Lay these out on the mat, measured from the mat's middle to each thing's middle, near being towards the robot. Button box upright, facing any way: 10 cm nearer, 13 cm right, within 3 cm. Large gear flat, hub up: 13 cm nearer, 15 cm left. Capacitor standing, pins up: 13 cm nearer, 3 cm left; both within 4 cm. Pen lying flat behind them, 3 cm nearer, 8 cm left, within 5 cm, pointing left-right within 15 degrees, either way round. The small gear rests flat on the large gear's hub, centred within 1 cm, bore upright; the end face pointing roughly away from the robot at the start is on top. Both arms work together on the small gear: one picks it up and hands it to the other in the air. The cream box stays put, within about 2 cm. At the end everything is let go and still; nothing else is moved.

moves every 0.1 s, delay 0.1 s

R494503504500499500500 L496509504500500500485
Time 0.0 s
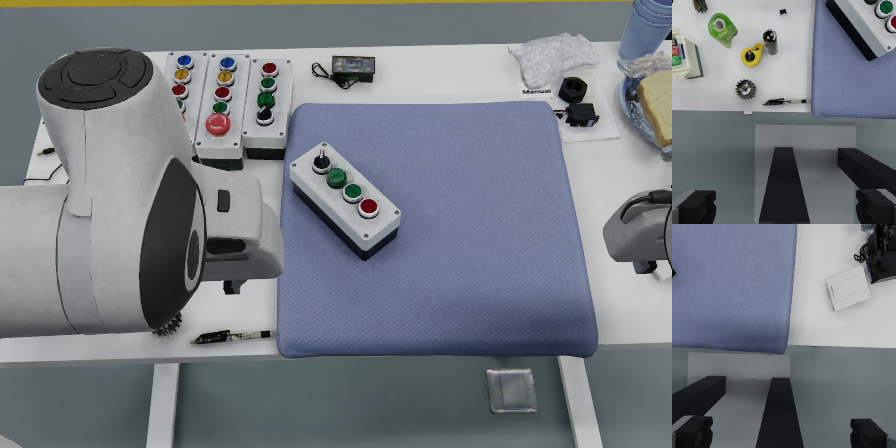C559 R586648327502600501600498505079e591561211 L461649320500600498600501506078e467562207

R489506508500498500500 L492518508500500500486
R475513517500495500500 L484536516
R464520526500492500500 L476553521
R449528537499490501500 L467570526499502500500
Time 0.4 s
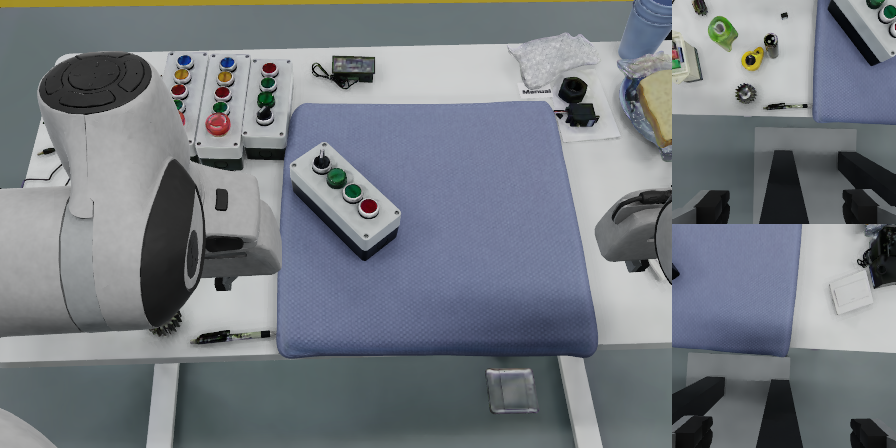C559 R582649329502600503600498510079e591560216 L459654324500600500600500507063e466559214

R440535544497489501500 L463580530
R434539550497488501500 L461585532499502500500
R431542554496488501500 L461586533
R430544556496488501500 L464580533498503501500
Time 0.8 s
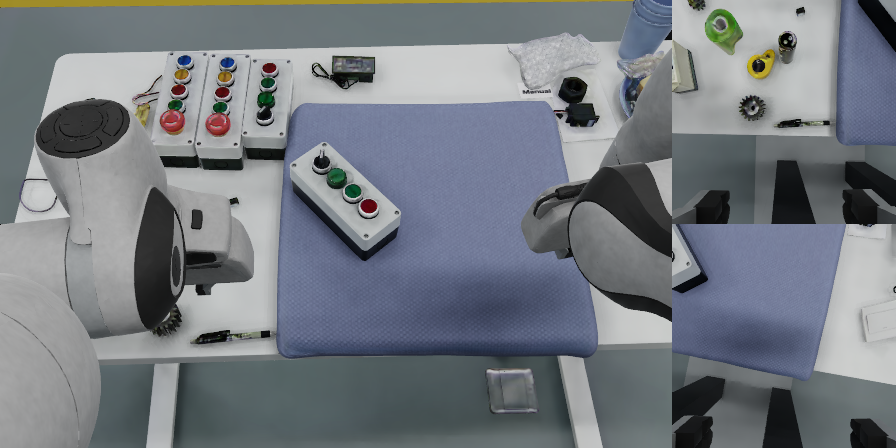C559 R564657340502600504597497523079e589556233 L448676331501600501600499506063e463556237

R429544556496488502500 L467573533498503501500
R429544557497488502500 L472562531
R430544557497487501500 L475554528
R431544557498487500500 L480542522
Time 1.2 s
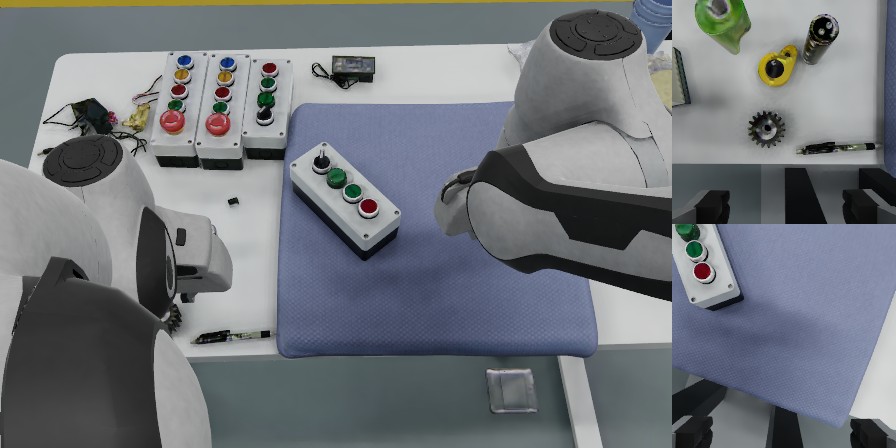C559 R546666351500600502594499535079e584556254 L441693338499600500600501504063e460558260

R431545557498487500500 L484532517
R431545556498487500500 L488523513
R432544556498488500500 L491516510
R437542553499489500500 L494510506
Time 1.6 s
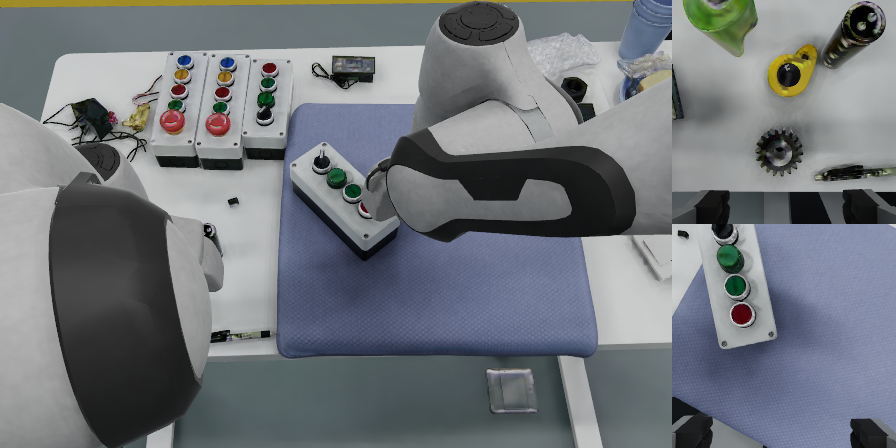C559 R524677366500600501586500550079e576564277 L436702343499600499600501504063e458563273

R442539549499490500500 L496507504
R451534542498491499500 L498505502
R458529536498492499500 L498504502
R468523528498493499500 L498504501
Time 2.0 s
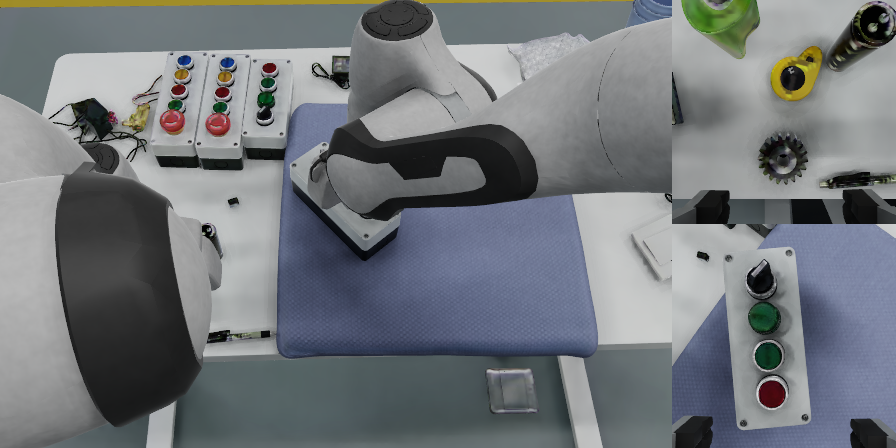C559 R510685376499600501582500557079e569574291 L436703343499600499600501504063e458563275

R476518522498494499500 L498504501
R483513517498495498500 L499504501
R488510513498496498500 L499503501
R490509510498496498500
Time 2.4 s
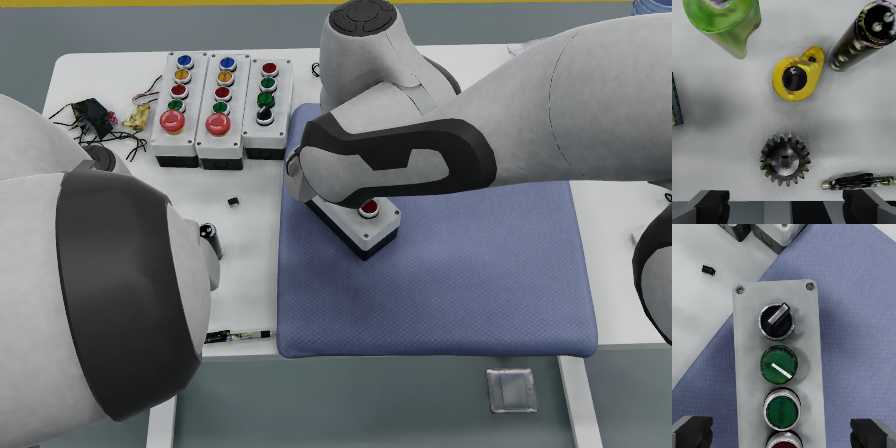C559 R503689382499600501580500560079e565580297 L435704343500600499600500504063e457564275

R491509509499496498500
R493508506499497499500
R495508504498497499500
R497507503498497499500
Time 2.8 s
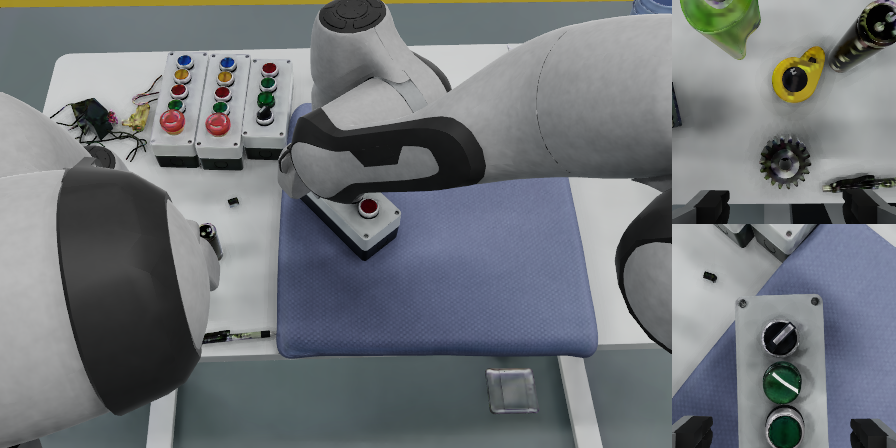C559 R501690384499600501579500562079e564582299 L435704344500600499600500504063e457564276

R498506502498498498500
R498505502498498498500
R498505501
R498505502
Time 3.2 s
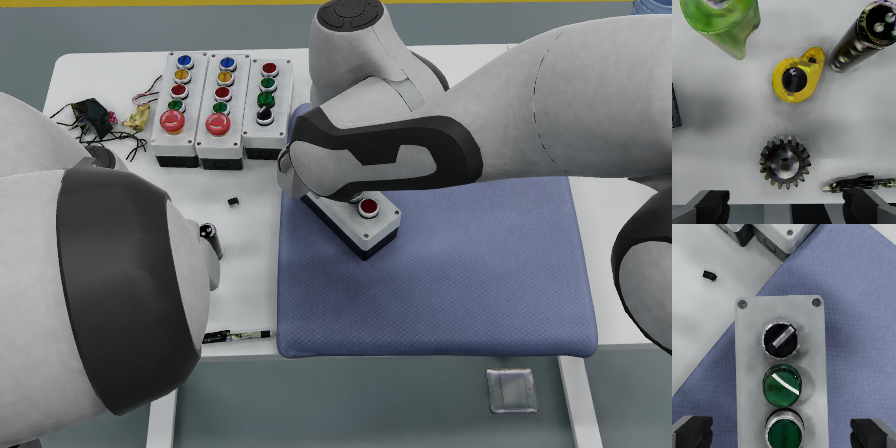C559 R501690384499600500578500562079e564583299 L435704344500600499600500504063e457564276

R499504501
R499503501
hold
hold
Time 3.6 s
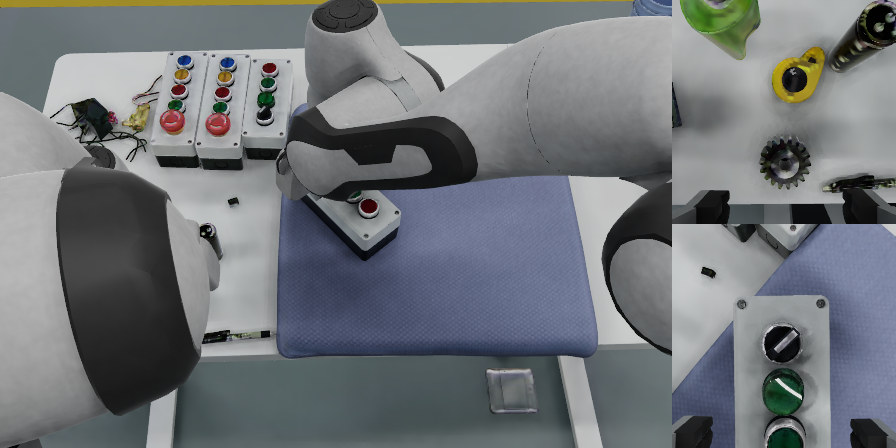C559 R500692384500600499578500563079e563585300 L435704344500600499600500504063e457564276

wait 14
R502504498500499500500 L501509500
R502508498500497500500 L501519500
R502515498 L501530500
R502520498 L500537500
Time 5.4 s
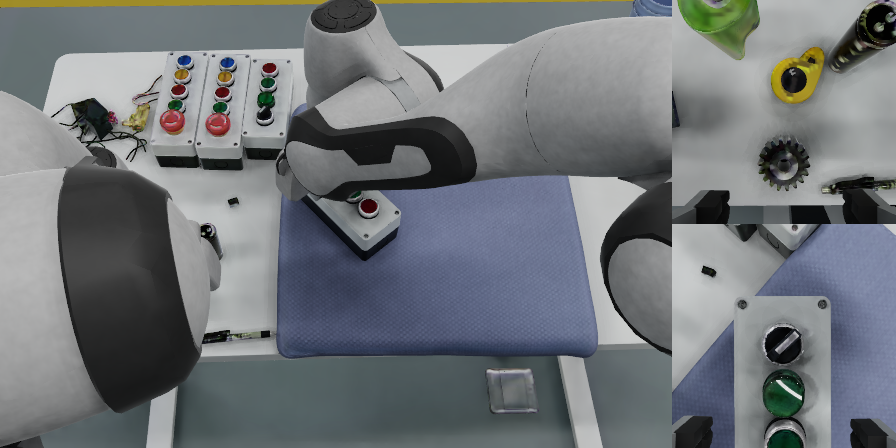C559 R500692384501600499576500564079e563585301 L436706344500600500600500504063e457565278

R501522500 L499537500
R500523502 L498534501
R499522503 L497529504
R499520504502500502500 L497525505
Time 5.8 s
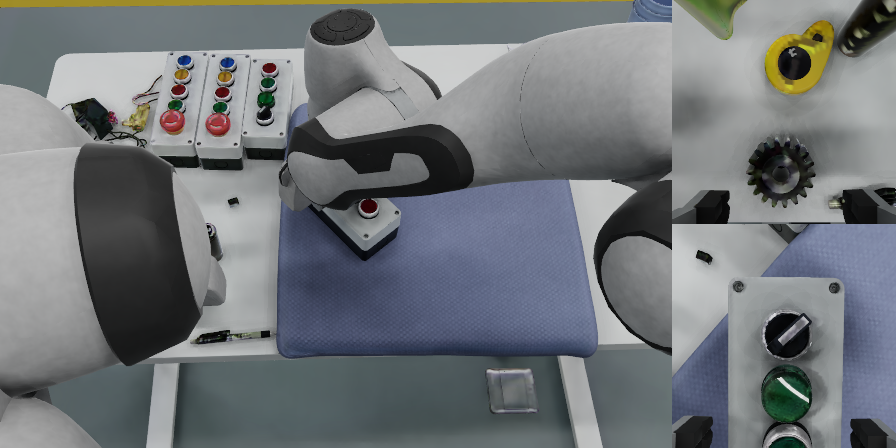C559 R501696383502600497576500565079e563586302 L436713342500600499600500504063e456569283

R499518505503500502500 L497521506
R499515505503500502500 L498518505
R499515505503500502500 L498517505
R499515505502500502500 L498517505
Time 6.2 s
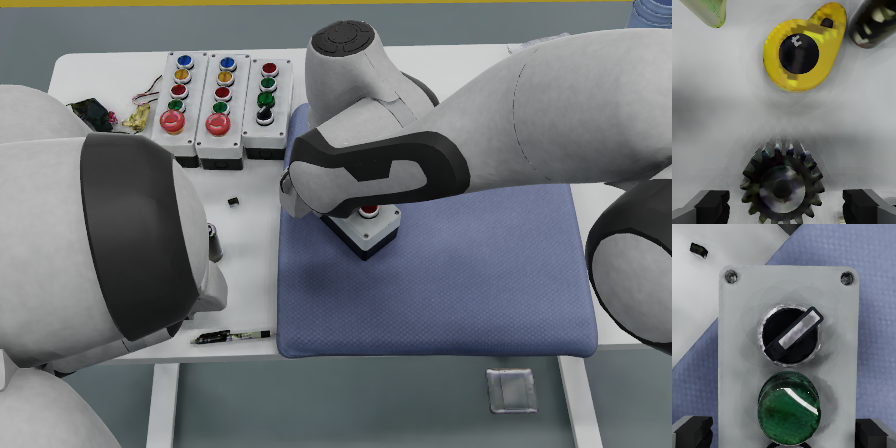C559 R501700383501600498576500565079e562588303 L436718343500600499600500504063e455572287

R499516505 L498517505
R499514505 L498515504
R499511506503500502500 L498512504
R499509506503500502500 L498510504
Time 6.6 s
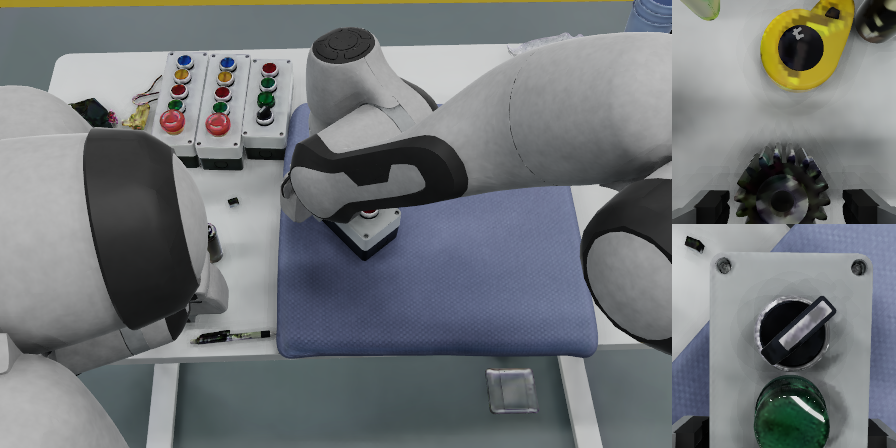C559 R501702382501600497576501565079e562589303 L436720343500600499600500504063e454573289

R499507506503500501500 L499508504
R499507505 L499507504
R499506505 L499507504
R499506504 L499507503
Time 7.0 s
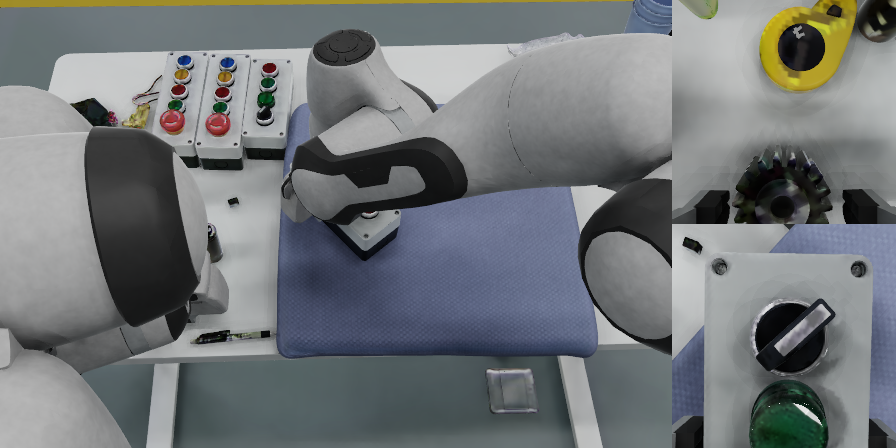C559 R501703383501600499575500566079e562590304 L436721343500600499600500504063e454574290

R499505502 L499506502
R499502501 L499503501
R500500501
hold
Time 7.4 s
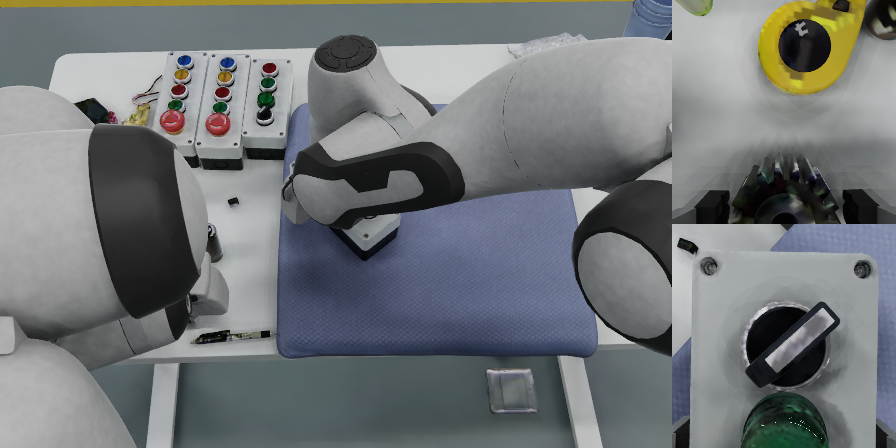C559 R501705384500600500575500566079e561590304 L435723344500600499600500504063e454575292

hold
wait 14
L501500498
L501500498
R500500499500501500460 L501500498500500500460
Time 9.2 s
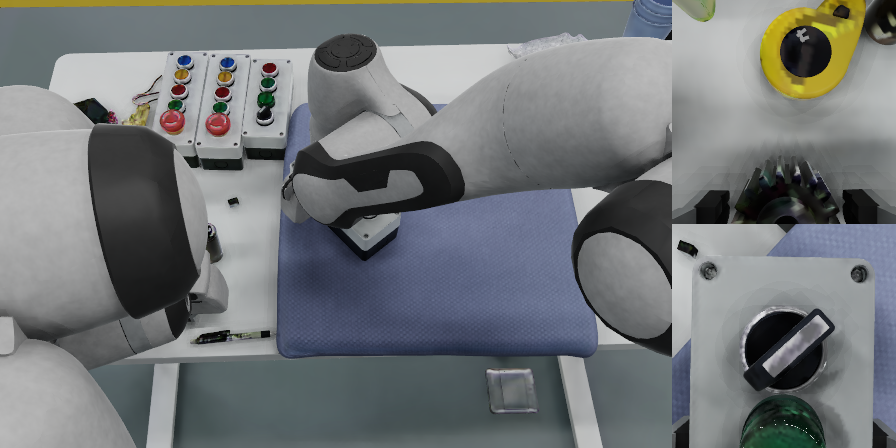C559 R501704384500600500576500566079e561590304 L435723344500600500600500504063e454575291

R500500499500501500460 L500500499500500500460
R500500499499501500460 L500500499500500500460
R500500499499501500460 L500500500500500500460
R500500499499501500460 L500500500500500500460
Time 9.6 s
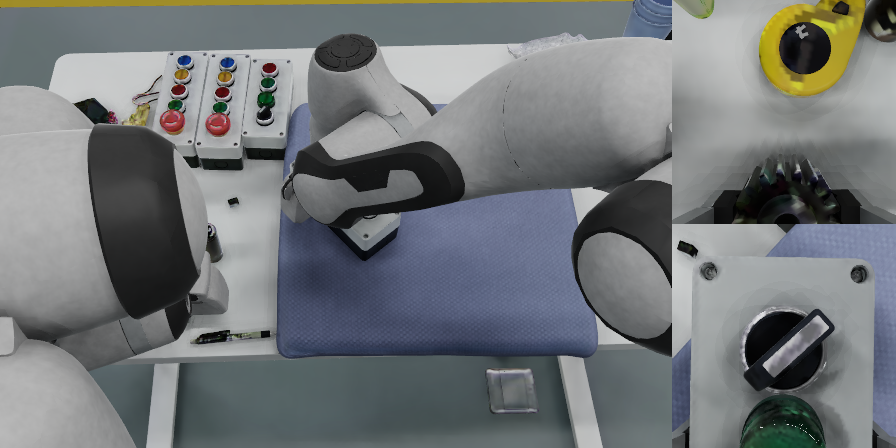C559 R501704384500600500576500565070e561590304 L435723344500600500600500504048e454575291

R507490497 L503487500
R513480494 L506474500
R535481486 L526463502
R556483477 L545456504
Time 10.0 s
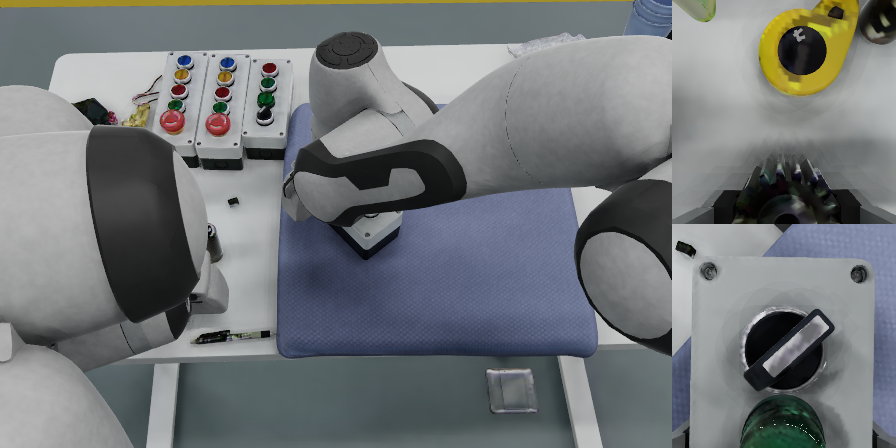C559 R502703384501600500576500565070e563589303 L436720344500600500600500503048e455574290

R574487468 L566459506
R583490463501498502490 L578466506
R585492460501497503490 L582474505
R584492458501497503490 L581479505
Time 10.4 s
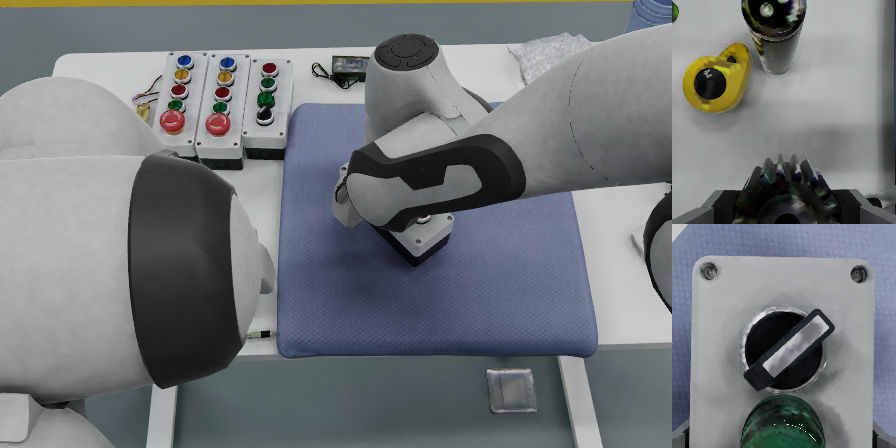C559 R525702378503600498577499563070e572579298 L459710347502600501600498502048e464567281

R581491458501497503490 L576481506
R579491459502497503490 L574482507
R571491463503497503490 L566485510
R565491466503498503490 L560488512
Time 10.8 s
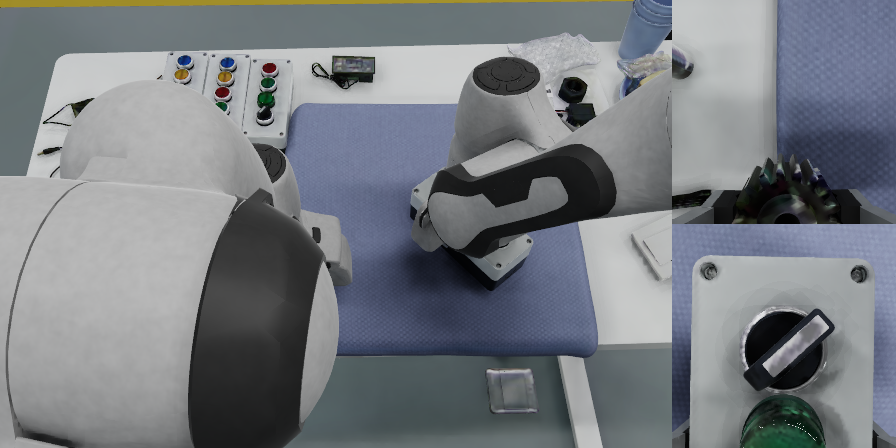C559 R547702370503600497577499564070e580572292 L481706347502600500600498502048e472565278

R552495472503498503490 L546502513
R542500477503498503490 L534514512
R525506484503497503490 L519523511
R513511490502497503490 L510529512
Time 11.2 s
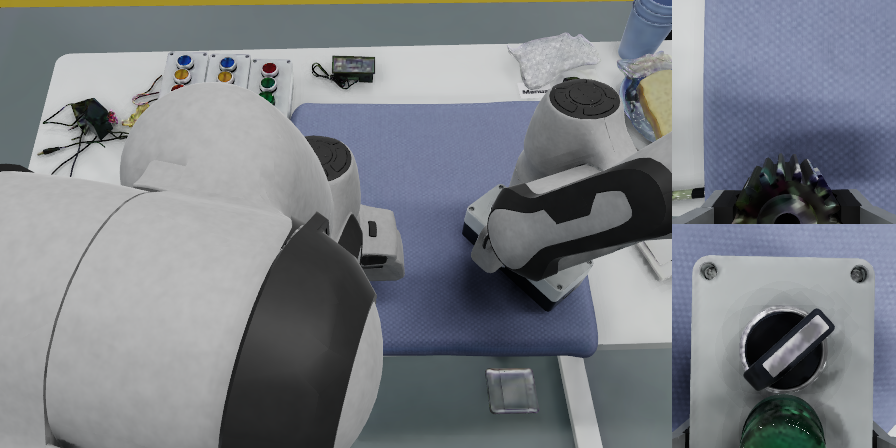C559 R564702363502600498577500563070e585568287 L495705348502600500600498502048e476566278

R504508495502497503490 L505524513
R500504499502497503490 L504517514
R500502501503498503490 L504510514
R500502501502498503490 L504506514
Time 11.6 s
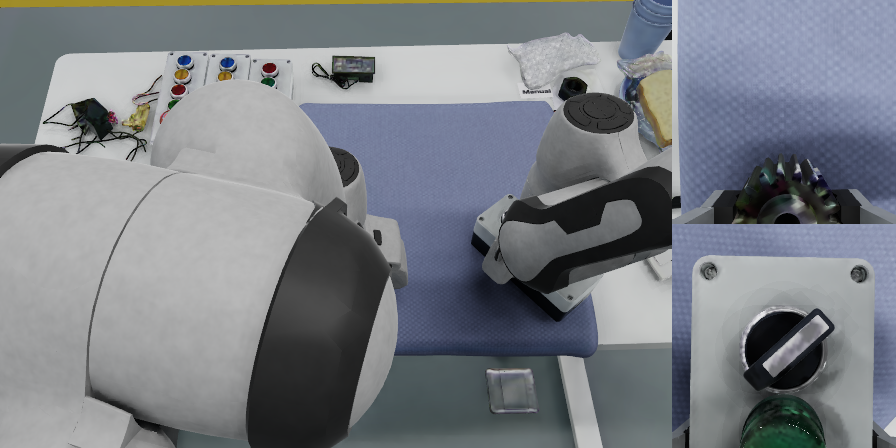C559 R567704360502600498577500564070e586568287 L496710348501600498600499503048e478569282

R500502501502498502490 L504504513503499501490
R500502501502498502490 L503504510
R500502501502498502490 L502504506
R501502501 L500504503
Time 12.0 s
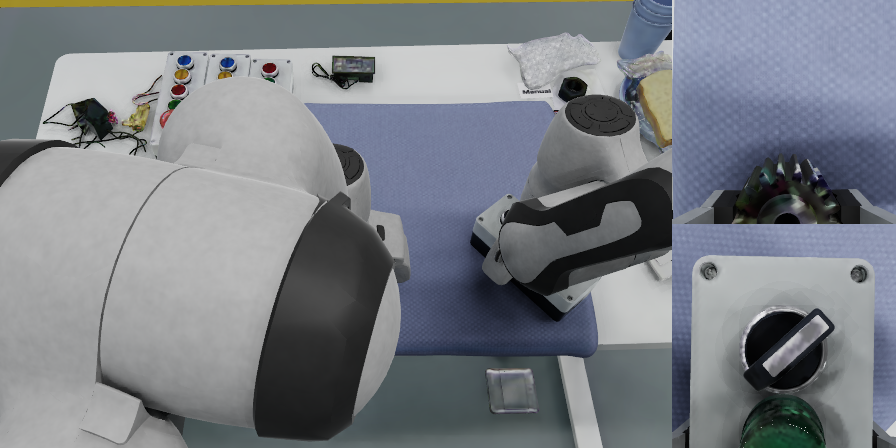C559 R566704360501600499576500565070e586568287 L497711351501600500600499504048e478570284

L500502501
hold
hold
hold
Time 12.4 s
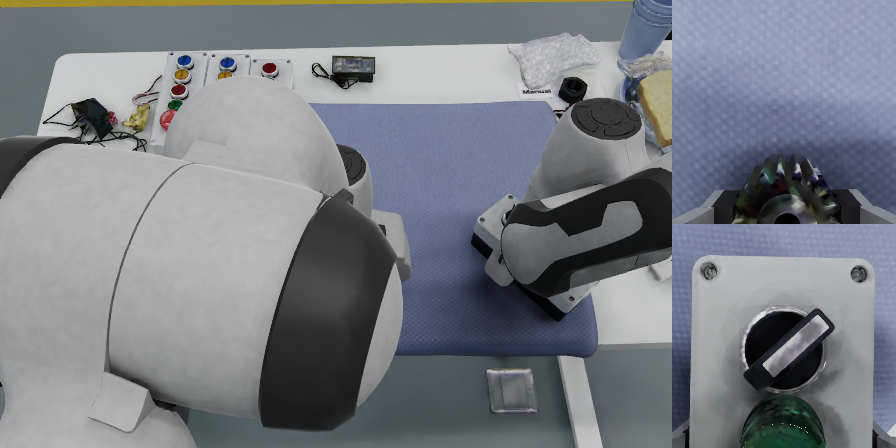C559 R567704361500600500576500565070e587568287 L497712351500600500600500504048e479570285

hold
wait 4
R499500501500500500514 L499499499500500500521
R499500501500500500509 L499499499500500500521
R499500501500500500509 L499499499499500500520
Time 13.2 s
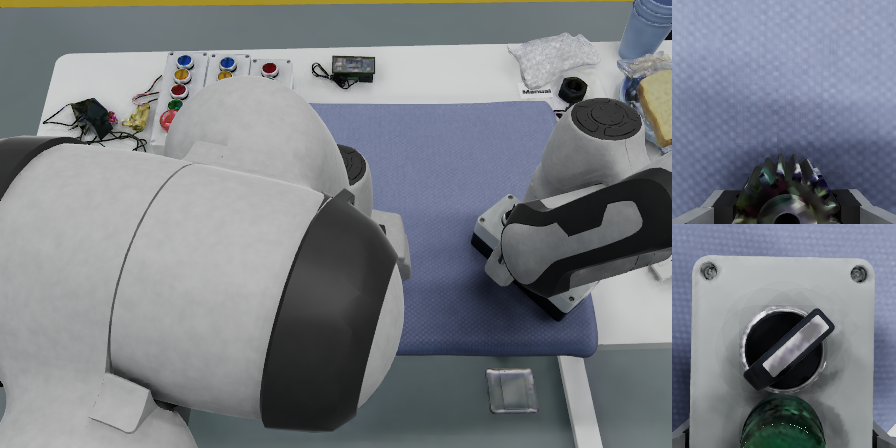C559 R567704361500600500576500565073e587568287 L497712351500600501600500504064e479570285

R499500500500500500506
hold
hold
hold
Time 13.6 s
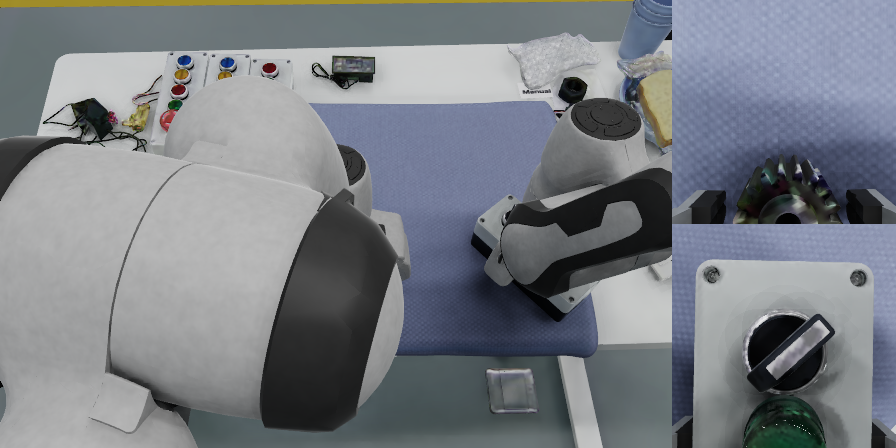C559 R567704361500600500576500565077e587568287 L497712351500600501600500504067e479570284

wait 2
R500488500 L500487498
R500476500 L500474498
R507456499 L495464497500504500500
R515440497 L490458495500507500500
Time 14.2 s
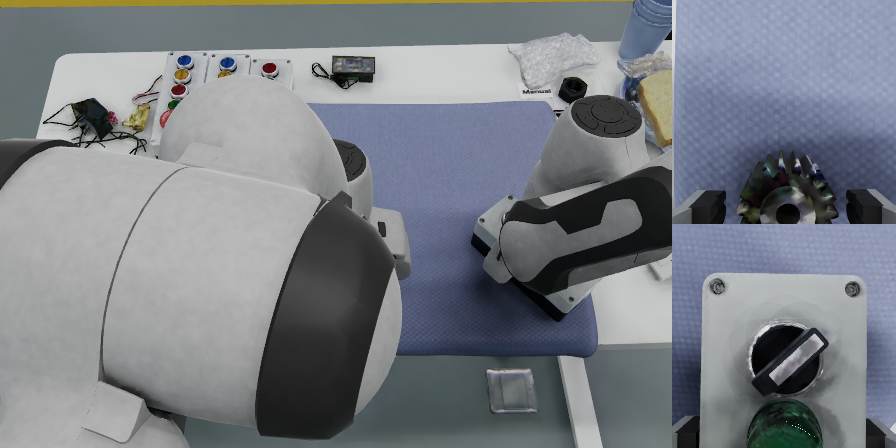C559 R566701362499600501576500565077e587566283 L497708352500600499600500504067e478568282

R532435493 L479468490501520500500
R544436490 L470481485500531500500
R548446486 L464494481500539500500
R547456483 L463503480500543500500
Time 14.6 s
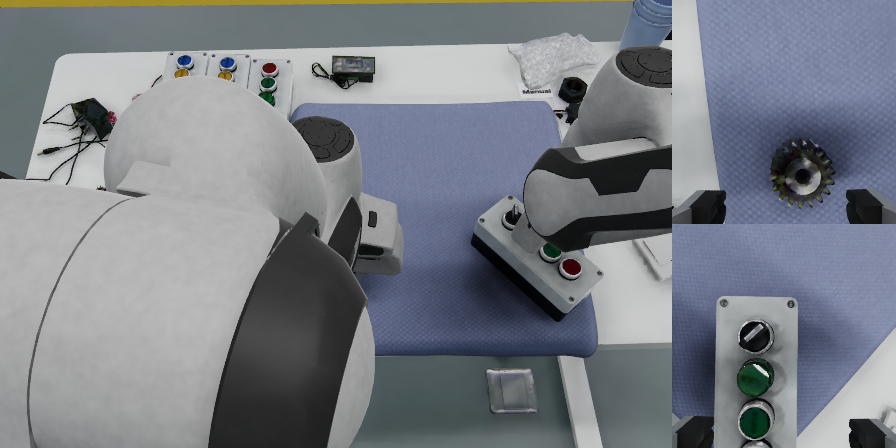C559 R576683364499600502576499565077e588560272 L491700350500600500598500480067e474564275

R540467482 L466507481500545500500
R532474483 L468508483501546500500
R523481484 L470507485502546499500
R517485485 L470507485502546499500
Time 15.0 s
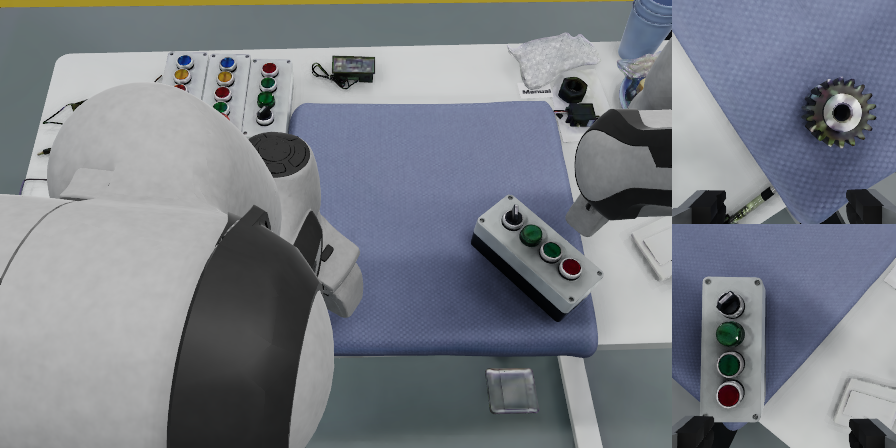C559 R587675362500600502576499565077e589558264 L480703345499600497579499439067e470563274

R510490487 L470507486503546498462
R506494488 L470506486503546498462
R504496488 L471506486503545498479
R503498488 L472506487503543499500
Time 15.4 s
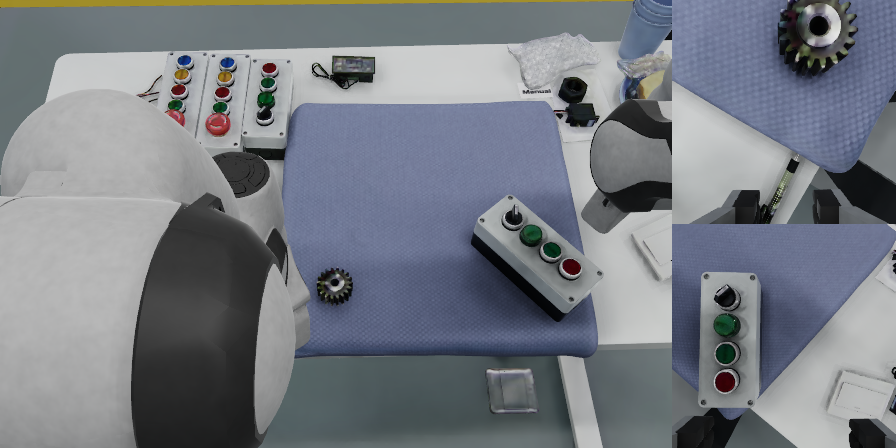C559 R588673362500600502576499565077e589557262 L471706341500600497549498413026e466563275

R503498489 L479504489503535499508
R503497489 L485503492503527499500
R503497491 L493501495503517499500
R502497493 L499500498503511499500
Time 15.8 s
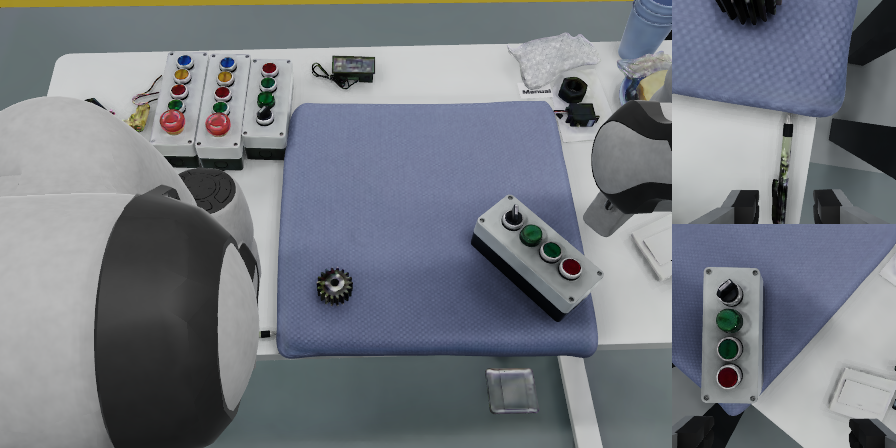C559 R589673360500600501576500565077e589557261 L464707338500600498518498402030e463563275

R501498496 L501499499503506499500
L502499499503504500500
L501499499503503500500
L501499499502502500500
